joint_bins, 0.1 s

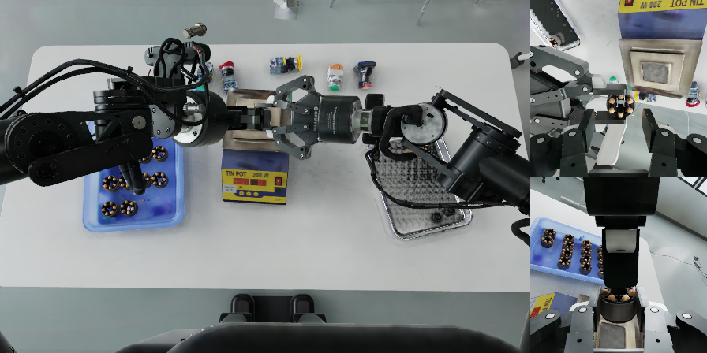R joints 65 -26 13 74 41 8 -29, 423 28 240, 22 89 -39, 89 -2 46, 34. L joints -117 32 28 -100 10 -11 21, 410 47 269, 41 -45 -80, 22 89 -39, 51. Camera 135 1 859, 28 3 -96, 2 -100 -3

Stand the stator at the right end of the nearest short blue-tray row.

128 128 128 128 128 128 128 63 132 123 128 132 129 129 127 150
